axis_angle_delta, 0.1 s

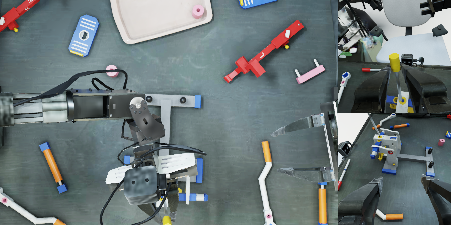R -45 -209 185, -16 91 -39, 99 16 -1, 58. L -159 1 203, -92 -23 -33, -21 97 -10, 15. Camera 3 6 871, 3 -2 -100, 0 -100 2

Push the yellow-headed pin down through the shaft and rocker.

right position: 0.0 0.0 0.0; gripper: 5.9
left position: 0.7 0.3 -0.4; rotation: 0.00 0.99 0.13 3.1; gripper: 0.0
